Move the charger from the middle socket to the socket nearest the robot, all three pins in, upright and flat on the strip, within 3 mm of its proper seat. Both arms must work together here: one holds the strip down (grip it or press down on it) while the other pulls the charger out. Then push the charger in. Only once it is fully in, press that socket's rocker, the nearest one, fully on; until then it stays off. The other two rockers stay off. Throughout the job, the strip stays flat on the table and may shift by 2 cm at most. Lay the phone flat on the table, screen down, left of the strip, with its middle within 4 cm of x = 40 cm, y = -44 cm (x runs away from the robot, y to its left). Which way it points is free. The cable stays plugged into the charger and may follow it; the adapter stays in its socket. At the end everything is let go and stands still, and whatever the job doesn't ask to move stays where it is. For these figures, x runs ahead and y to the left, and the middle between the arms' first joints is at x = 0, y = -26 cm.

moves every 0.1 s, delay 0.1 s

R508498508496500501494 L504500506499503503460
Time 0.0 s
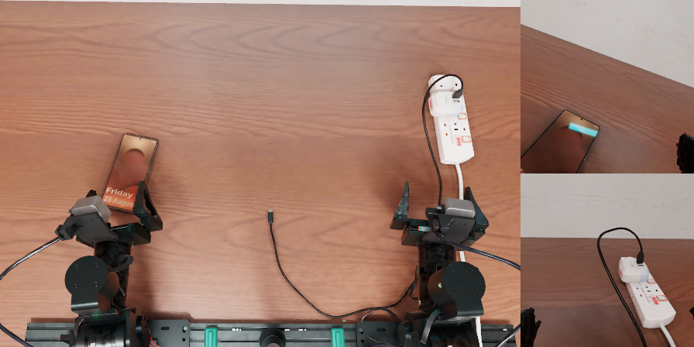C572 R579678305514509599598486487096 L442682306495515599595470509095

R516496517492501501494 L509500512498506506460
R522493525487499502500 L515505519496511511460
R520483530487496503500 L520506523495515514460
R511479525493494502500 L517506517495513512460
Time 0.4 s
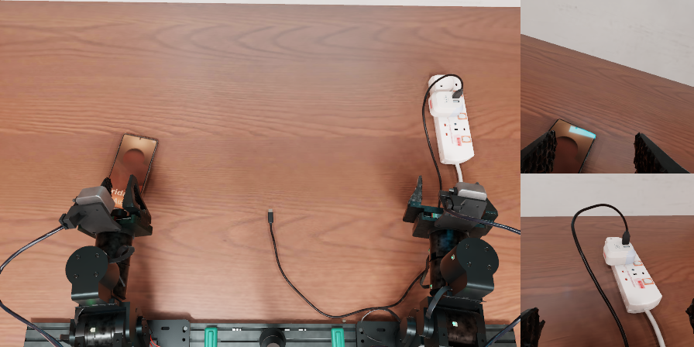C572 R587682310520525595598487483091 L444681310499514599597476504035

R507482524493492502500 L521504518495514513475
R509487524490492503500 L524495523498517514492
R514488527487493504500 L530495526498519516500
R514493527485493504500 L535499524498520516500
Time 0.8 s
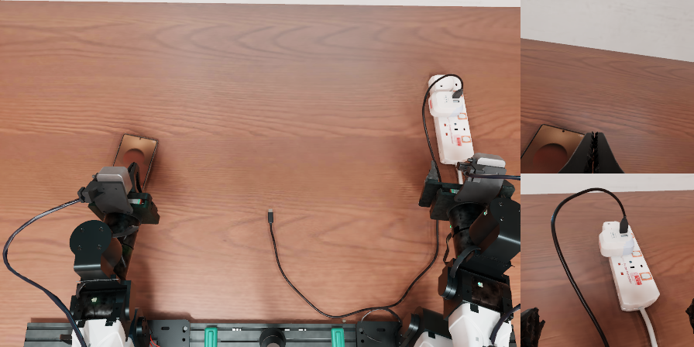C572 R592682317515543589599490488091 L450683317511521597599488492000

R513493525487493503500 L542498518499519515500
R514488525490493502500 L545497514501517513500
R512488521493494501500 L538497511502513510500
R511490520493494501500 L534496510502510509500
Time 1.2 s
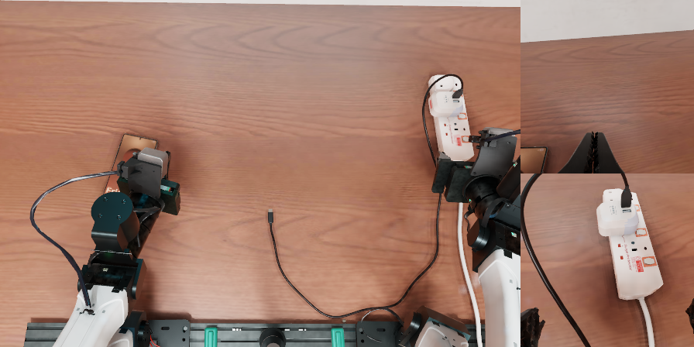C572 R597686323507562578600496494091 L464685323529528592595500470000

R511491520492495501500 L535498509501509508500
R513492522492495501500 L538497509502509507500
R514493524492496500500 L539497509502509507500
R513495525492496500500 L539498509502509507500
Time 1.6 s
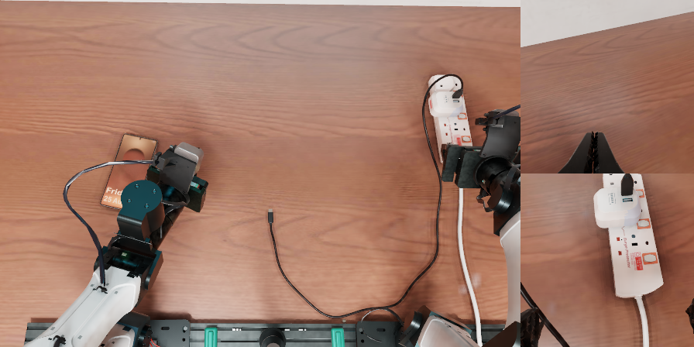C572 R600687327502574568600500498091 L478686325539531587590506457000

R513497526492497500500 L539498509502509507500
R510500531491497500500 L540498509502509507500
R508503535491498499500 L541499508502509507500
R507506537491499498500 L541499508502509506500
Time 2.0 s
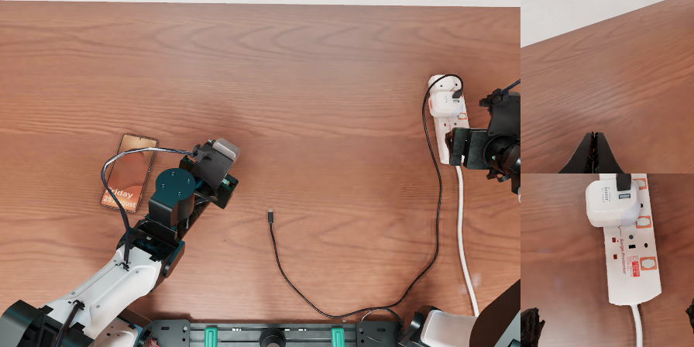C572 R604690334497583556600504500091 L492687327548535581583512446000

R504509539490499497500 L541500508502509506500
R504510541490500497500 L542500508503510506500
R504511542490500496500 L542501507503510507500
R504505530494501497500 L542503506505510507500
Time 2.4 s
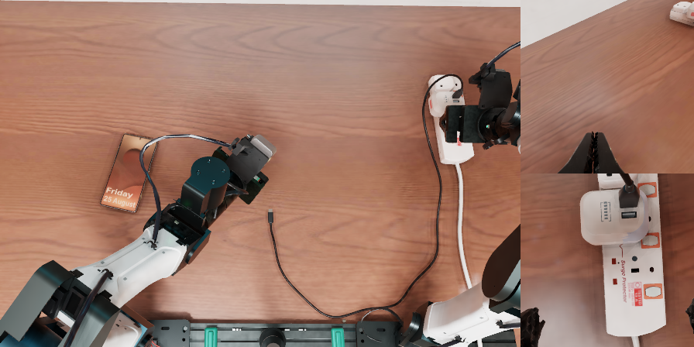C572 R604696345495590543600504503091 L507688328555537574575516436000

R504499519499502497500 L543504505506510508500
R504494510501502497500 L542506504507509508500
R503493508502501498500 L542505504508509508500
R501493508 L542505503509509508500
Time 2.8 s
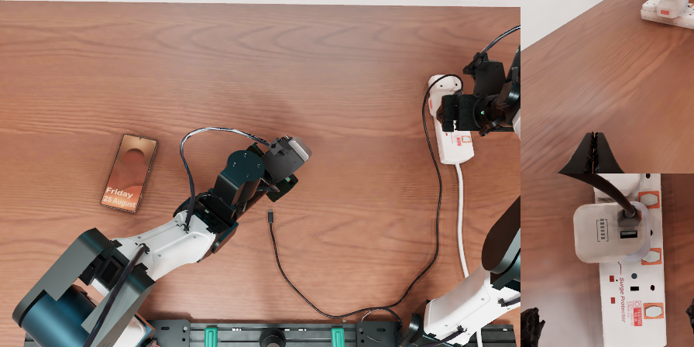C572 R604698349496592539600503503091 L521690329562538569565524428000

R501494508 L542506503510509508500
R501494508 L543507503511509508500
R501494508 L543508503511509509500
R501494508 L542508503510509509500
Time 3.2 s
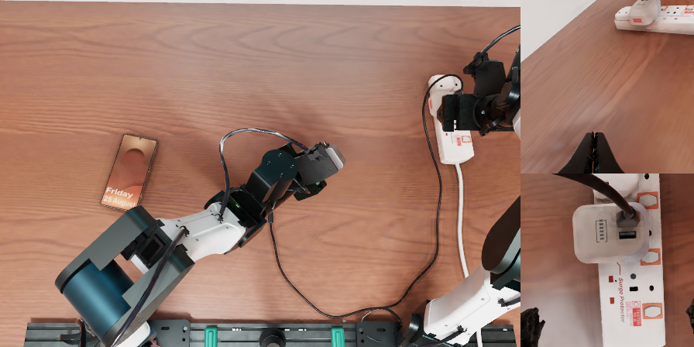C572 R605698349497592539600503503091 L536693329567537565554535424000

R501494508 L542507503511509509500
R500496506 L542508502511509508500
R500499503 L542510501510509509500
L543511501510509509500
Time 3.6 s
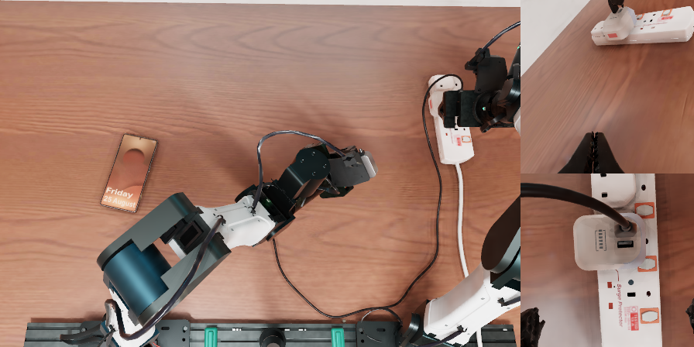C572 R605696351497591541600502503091 L551695330571536561543546423000

L543510501510509509500
L540512501509509509500
L527511500507507507500
L523510500506506506500
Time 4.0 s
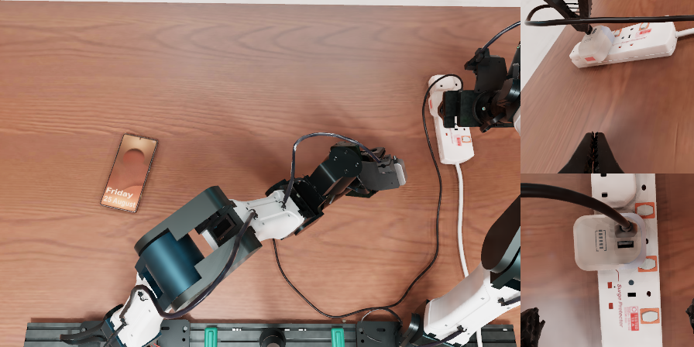C572 R605696351497591540600502502091 L564697330574535557531556424000

L521509499505505506500
L522509499504505505500
L520510498504505505500
L516510499503504504500
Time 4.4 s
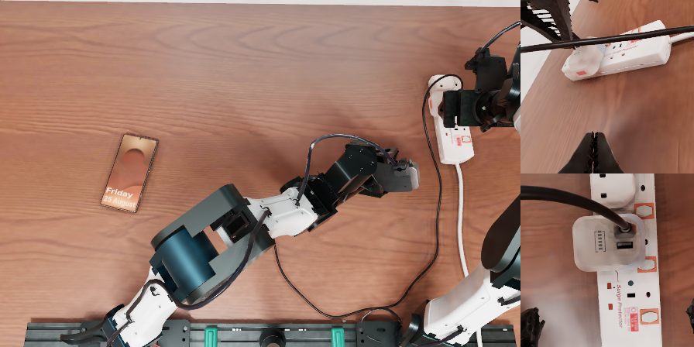C572 R605696351498591540600502502091 L571698331575536555525562426000

L513510498502503504500
L512509498502503504500
L512508498502503503500
L512509498502503503500
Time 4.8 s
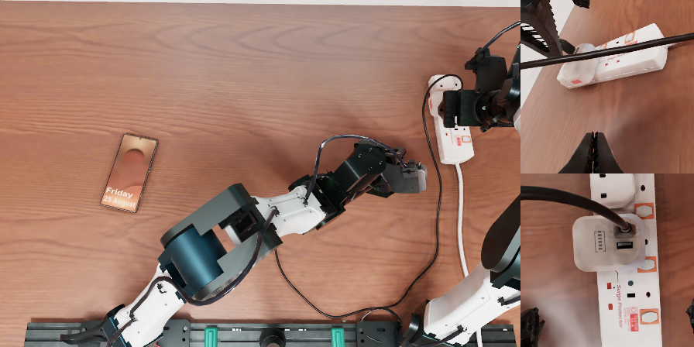C572 R605696351498591540600502502091 L574699331576536554522565427000

L511510497501503503500
L508510497501503503500
L506508497
L504508498
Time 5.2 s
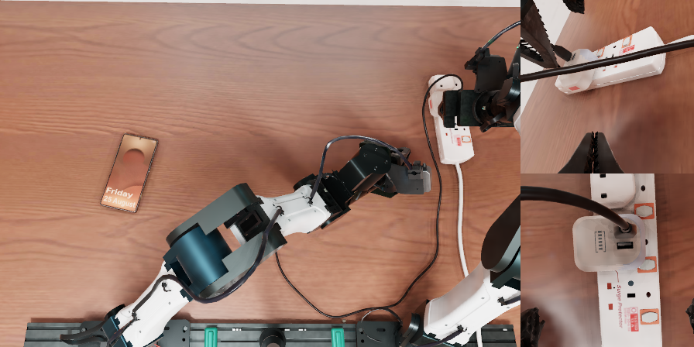C572 R605696351498591540600502502091 L576699331576536554519566428000

L504507497
L504508497
L504508497
L504508497
L504508497
L504508497
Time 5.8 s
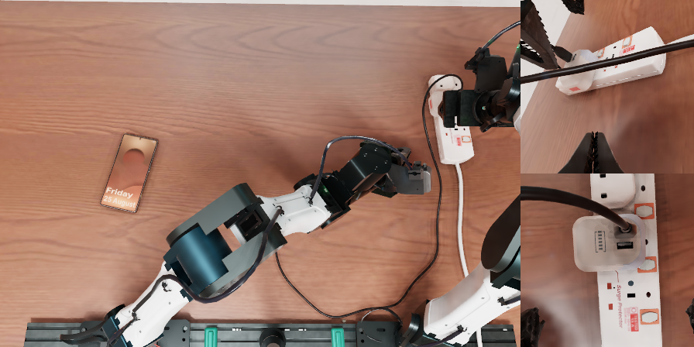C572 R605696351498591540600502502091 L577699331576536554519567428000

L503507497
L502504498
hold
hold
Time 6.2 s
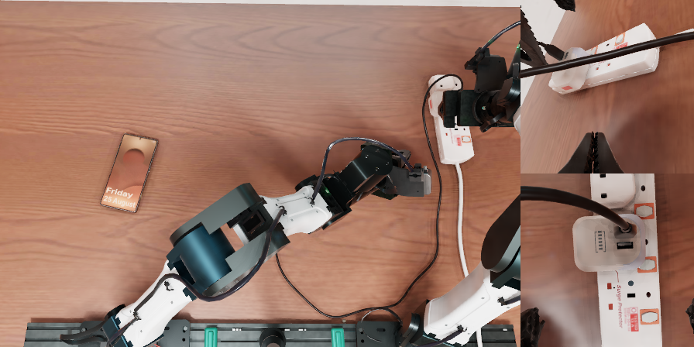C572 R605696351498591540600502502091 L577701330576537553517567428000

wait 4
R498507510501501500500
R496515519502501499500
R496522523
R497523519500501500500
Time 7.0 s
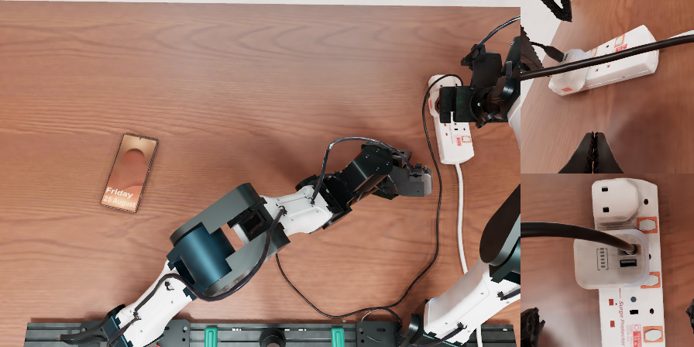C572 R604699355498591542600501503091 L578701330577537552517567427000

R500515513
R502511510
R502509509
R501510509
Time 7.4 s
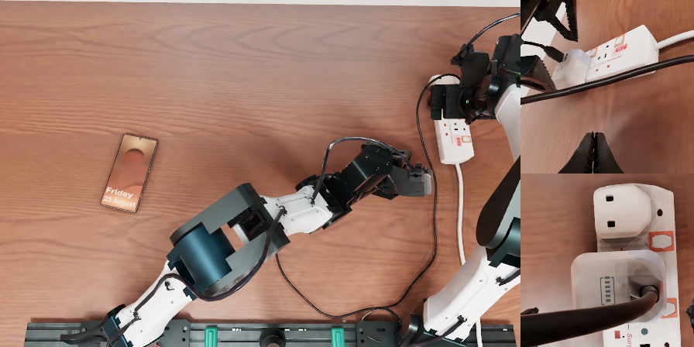C572 R604705360498591542600501502091 L578701330577537552517567427000

R500510506
R501508504
R502507504
R502507504
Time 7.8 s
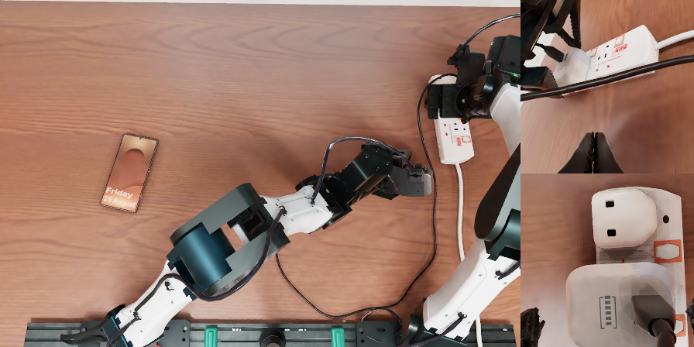C572 R603709361498591542600501502091 L578701330577537552517567427000

R502508503499500500500
R502507503
R501504502
R501502500
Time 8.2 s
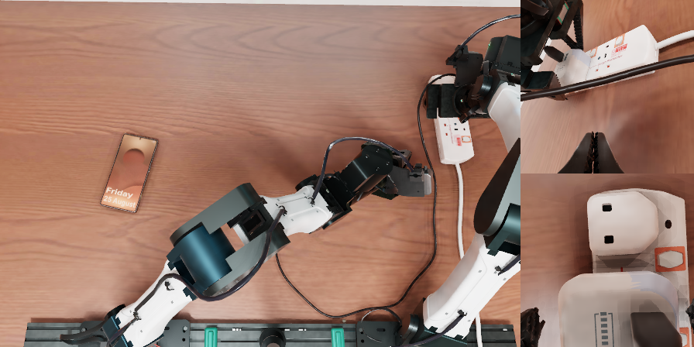C572 R604711363498591542600501502091 L578701330577537552517567427000

hold
hold
R501501500500500500495 L500500500500499500506
R500500500500500500495
R500500500500500500492 L510502506
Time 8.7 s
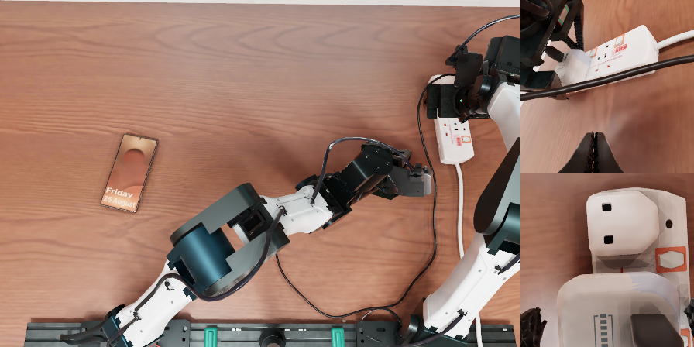C572 R604711363498591541600501502087 L578701330577537552517567427000

R500501500500500500492 L520505513
R500500500500500500492 L527506517
R500500500500500500492 L527507517
R500500500500500500492 L527505517500500499500
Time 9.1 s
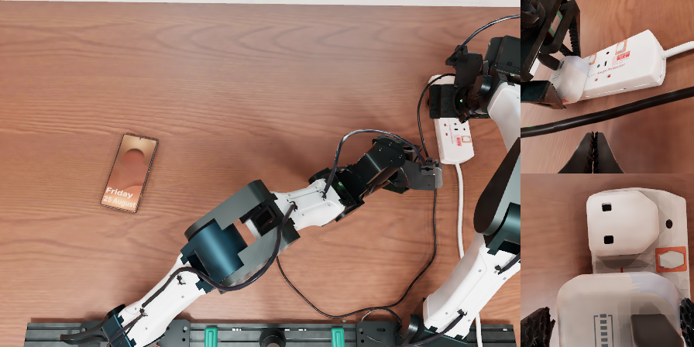C572 R604711363498591541600501502076 L585703334577538552517566427000

R500500500500500500492 L527504518
R500500500500500500492 L527504517
R500501500500500500492 L526504517
R499501500500500501492 L524504515
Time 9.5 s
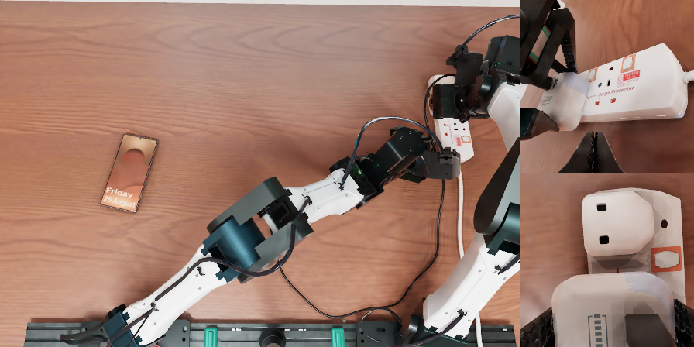C572 R604711363499591541600500501065 L594705340577538552516566427000

R499501500500500501492 L521503513
R499501500500499501495 L514501508
R499501500500499501506 L512501507
L511501507
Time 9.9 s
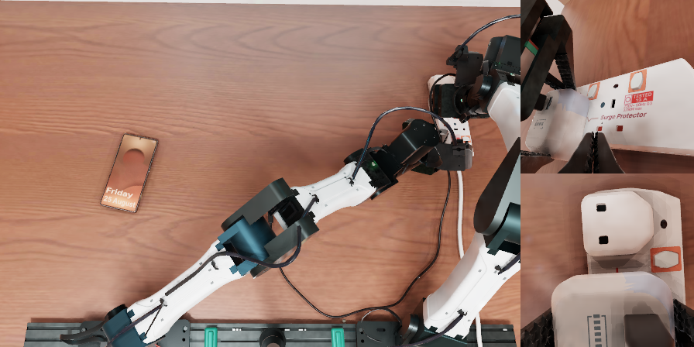C572 R604711363499591541600500501065 L601707345577538552517566427000

L511502507
L507503504
L506503504
L507502504
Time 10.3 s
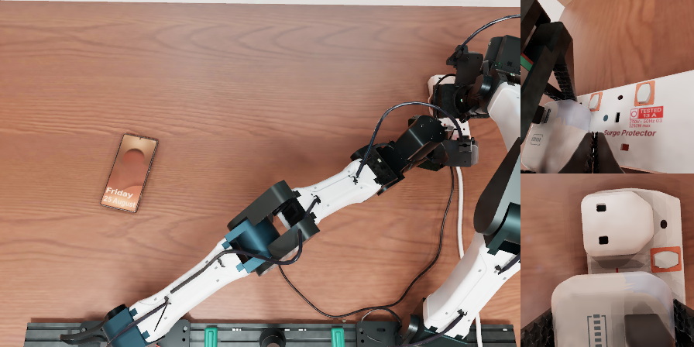C572 R604711363499591541600500501065 L604707347577538552517566427000

L508501504
L507502504
L507502504
L505502503
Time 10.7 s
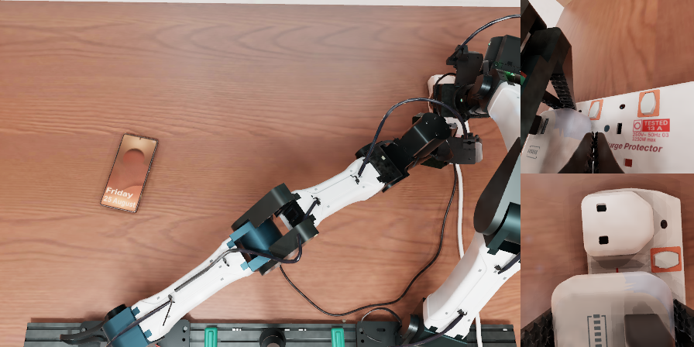C572 R604711363499591541600500502065 L606708348577538552517566427000

L503501502
hold
hold
hold
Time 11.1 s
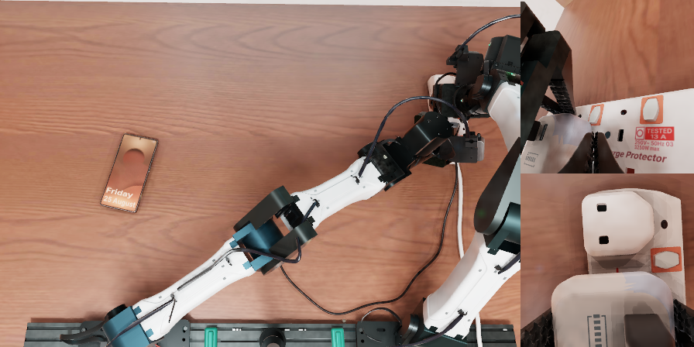C572 R604711363498591542600501502065 L607708349577537552517567427000

hold
L500502500
hold
hold
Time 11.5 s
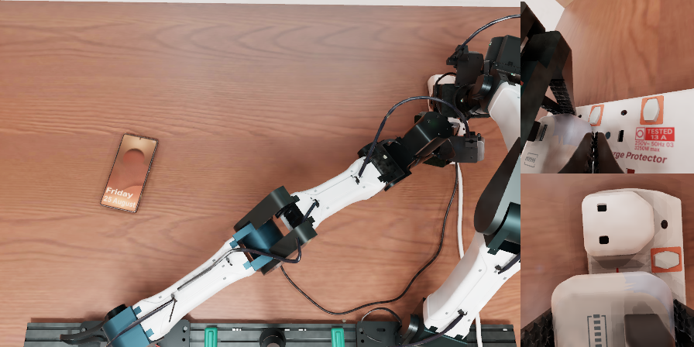C572 R604711363498591542600501502065 L607708349577537552517567427000

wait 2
L500502500
L500505501499500501500
L499511500
L498514500499500501500
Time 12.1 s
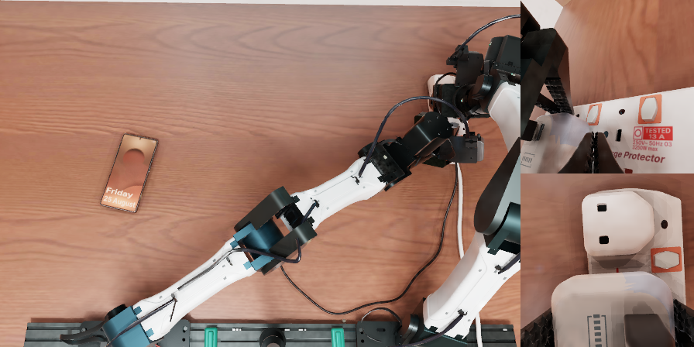C572 R604711363498591542600501502065 L607709349577538552516566427000

L498513500
L497515499498500502500
L497518499498500503500
L496519498498500503500
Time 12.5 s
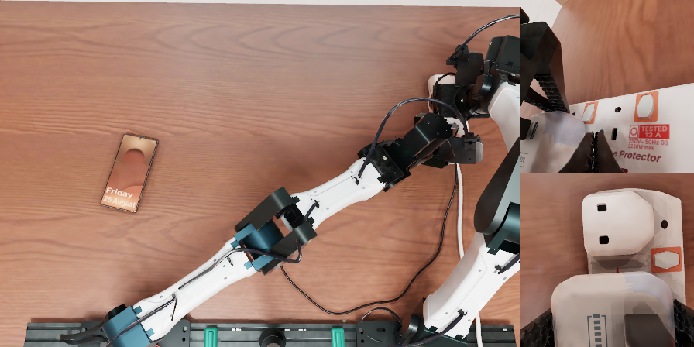C572 R604711363498591542600501502065 L607710349577538552516566427000

L496519498497500504500
L496518498497500504500
L497515499498500503500
L497515499498500502500
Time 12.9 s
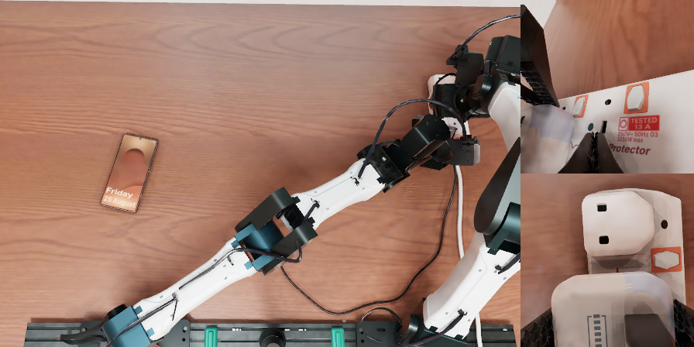C572 R604711363498591542600501502065 L607712349576540551515566426000

L497515499498500502500
L497516498498500503500
L497516498498500503500
L497515499498500502500
L497515499498500502500
L497516498498500503500
L497516499498500503500
L497515499498500503500
L497515499498500502500
L496515498
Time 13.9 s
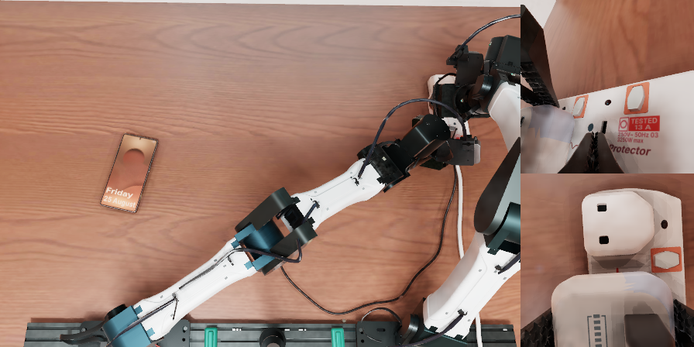C572 R604711363498591542600501502065 L607712349576540551515566426000

L496515498498500503500
L496516498498500503500
L496516498498500503500
L496516498498500503500
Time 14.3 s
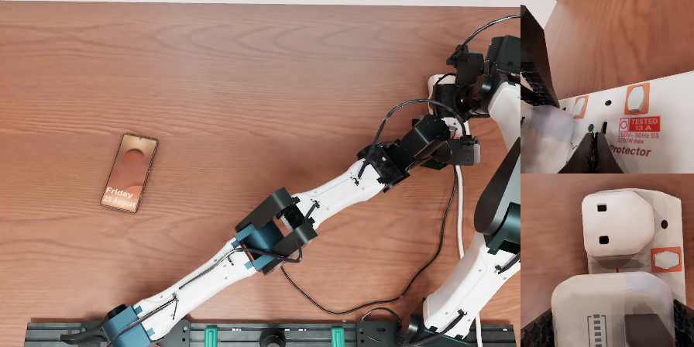C572 R604711363498591542600501502065 L607712349576539551516566426000

L497516499498500503500
L497516499498500503500
L497516499498500503500
L497516499498500503500
L497516499498500503500
L497516499498500503500
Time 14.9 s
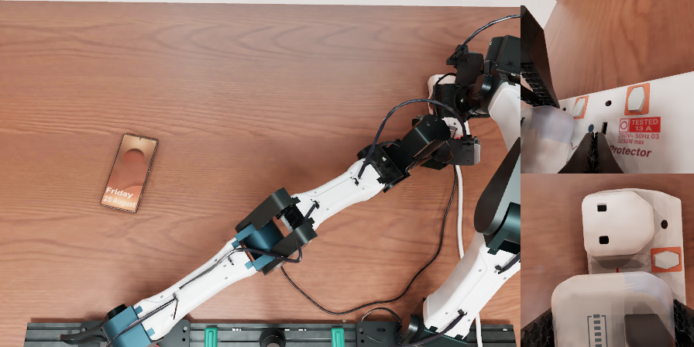C572 R604711363498591542600501502065 L607712349576539551515566426000

L497516499498500503500
L497516499498500503500
L497516499498500503500
L497516499498500503500
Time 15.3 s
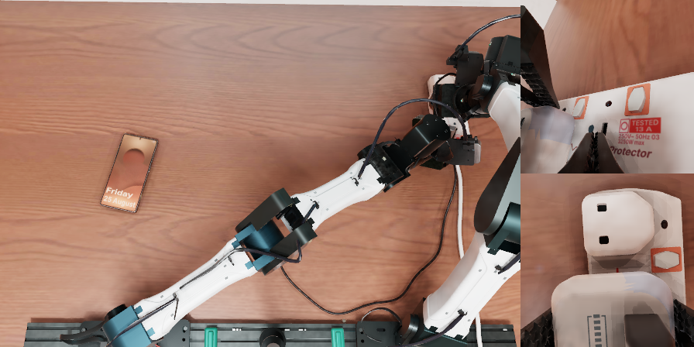C572 R604711363498591542600501502065 L607712349576539551515566426000

L497516499498500503500
L496516499498500503500
L496516499498500503500
L496516498498500503500
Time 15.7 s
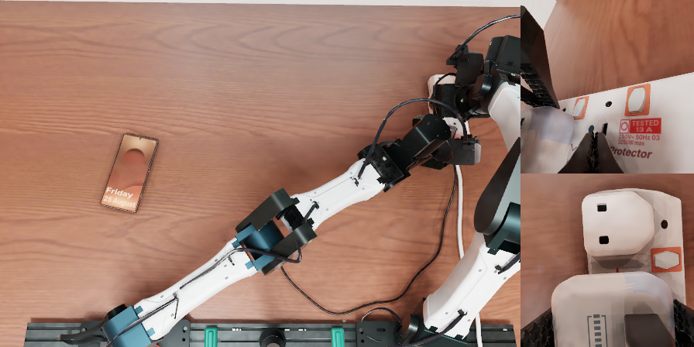C572 R604711363498591542600501502065 L607712349576540551515566426000

L496516498498500503500
L497516499498500503500
L497516499498500503500
L497516499498500503500
L497516499498500503500
L497516499498500503500
L497515499498500503500
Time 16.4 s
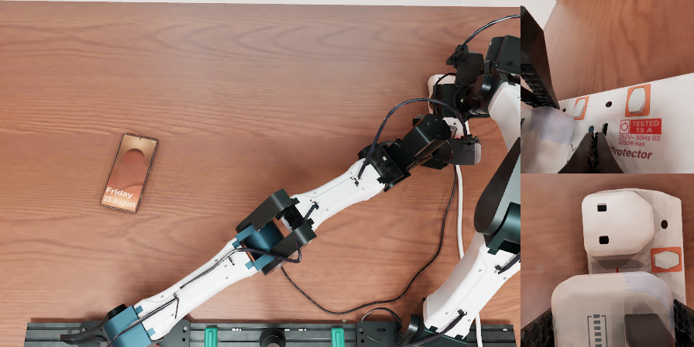C572 R604711363498591542600501502065 L607712349576540551515566426000

L497516499498500503500
L497516499498500503500
L497516499498500503500
L497516498498500503500
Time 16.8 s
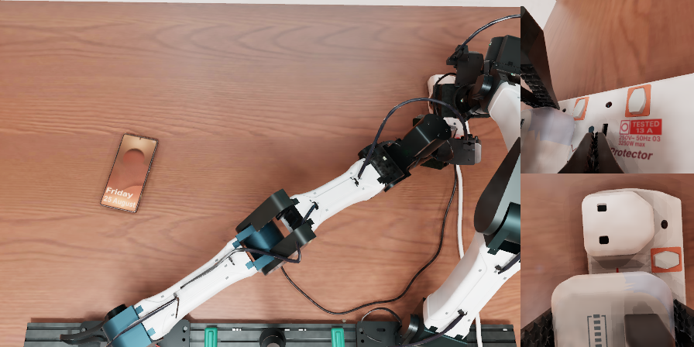C572 R604711363498591542600501502065 L607712349576540551515566426000

L497516498498500503500
L497516498498500503500
L497516498498500503500
L497516499498500503500
L497516499498500503500
R500497501501500500500 L497516499498500503500
R500494502 L497516499498500503500
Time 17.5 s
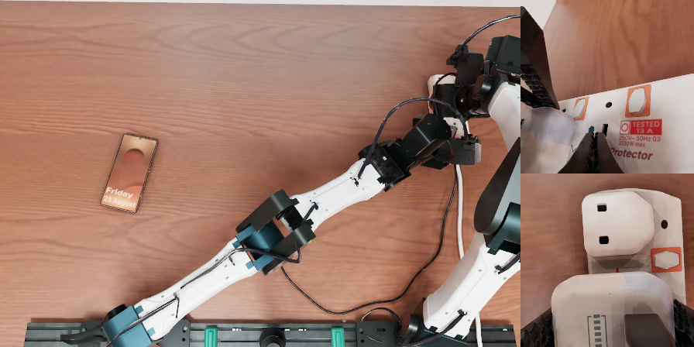C572 R604711363498591542600501502065 L607712349576540551515566426000

R500492503502500499500 L497516499498500503500
R501489504503500499500 L497516499498500503500
R501486505504500499500 L497516499498500503500
R501486505504500499500 L497516499498500503500
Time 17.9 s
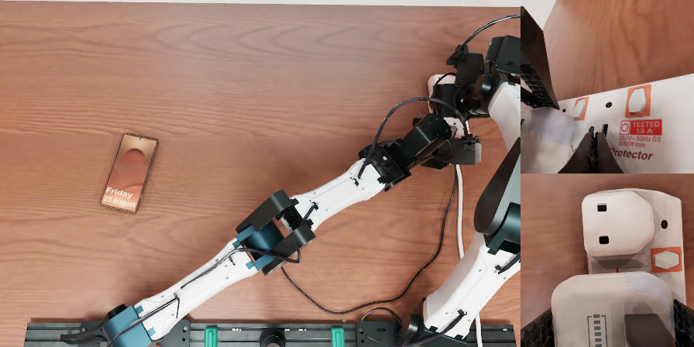C572 R604711363498591542600501502065 L607712349576540551515566426000

R501486505504500499500 L497516499498500503500
R501486505504500499500 L497516499498500503500
R501486505504500499500 L497516499498500503500
R501486505504500499500 L497516499498500503500
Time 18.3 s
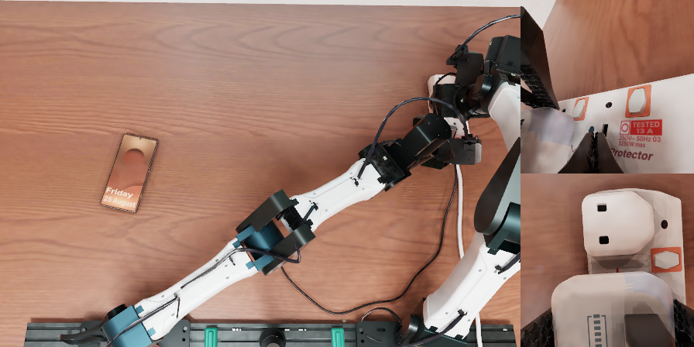C572 R604711363498591542600501502065 L607712349576540551515566426000

R501486505504500499500 L497516499498500503500
R500487505504500499500 L497516499498500503500
R500487504504500499500 L497516499498500503500
R500487504503500499500 L497516499498500503500
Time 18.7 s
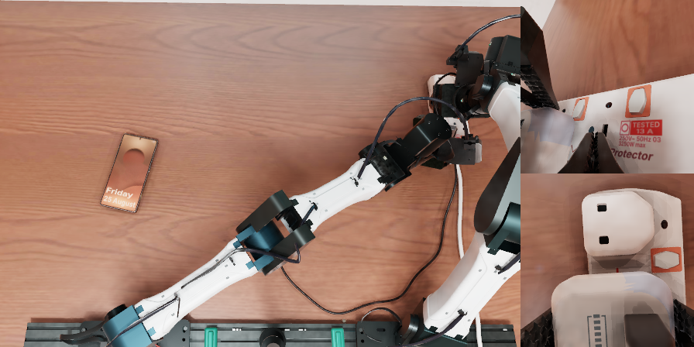C572 R604711363498591542600501502065 L608712349576540551515566426000

R500487504503500499500 L497516498498500503500
R500487504504500499500 L497516499498500503500
R500487504504500499500 L497517498498500503500
R500487504503500499500 L497516499498500503500
R500487504503500499500 L497517499498500503500
R501488504503500499500 L497516499498500503500
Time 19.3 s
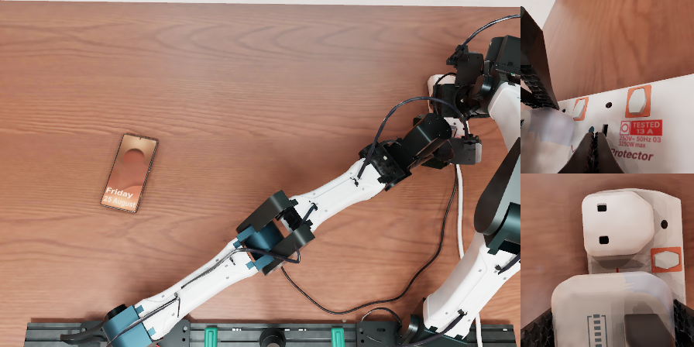C572 R604711363498591542600501502065 L608712349576540551515566426000

R501488504503500499500 L497516499498500503500
R500488504503500499500 L497516499498500503500
R500488504503500499500 L497516499498500503500
R500488504503500499500 L497516499498500503500
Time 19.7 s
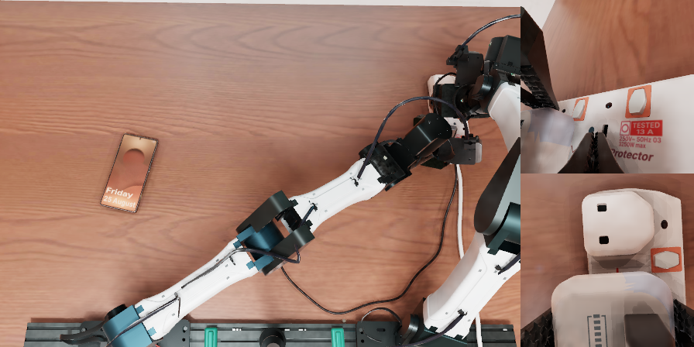C572 R604711363498591542600501502065 L608712349576540551515566426000

R501488504503500499500 L497516499498500503500
R501488504503500499500 L497516499498500503500
R500489504503500499500 L497516499498500503500
R501489504503500499500 L497516499498500503500
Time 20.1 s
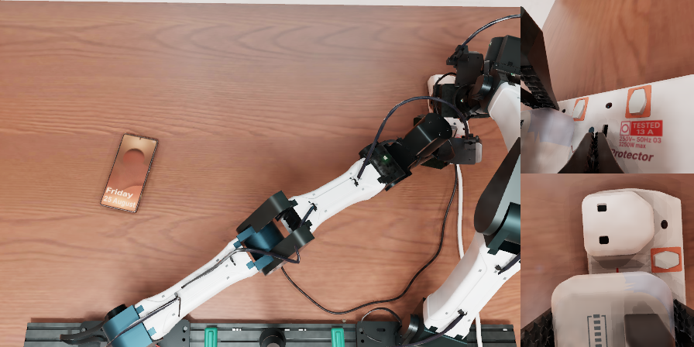C572 R604711363498591542600501502065 L608712349576541551515566426000

R500489504503500499500 L497516499498500503500
R500489504503500499500 L497515499498500503500
R501489504503500499500 L497516499498500503500
R501489504503500499500 L497516499498500503500
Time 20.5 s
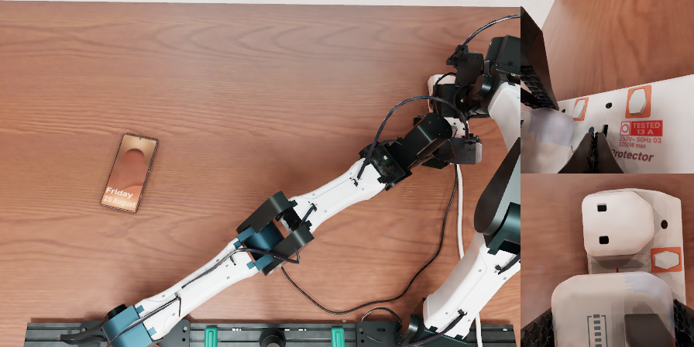C572 R604711363498591542600501502065 L608712349576541551515566426000

R501488504503500499500 L497516499498500503500
R501489504503500499500 L497516499498500503500
R501485505504500499500 L494531497496500506500
R501482506505500499500 L491546495494500509500
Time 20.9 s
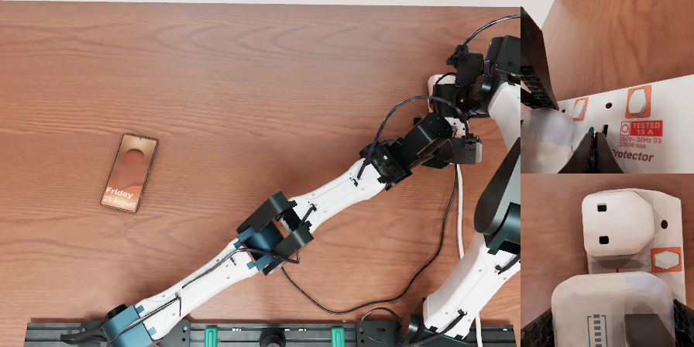C572 R604711363498591542600501502065 L608712349576541551515565426000

R501482506505500499500 L491546495494500509500
R504471510508500496500 L490552494493500510500
R508459514512501494500 L488560493492500512500
R507455512512501494500 L488560493493500511500
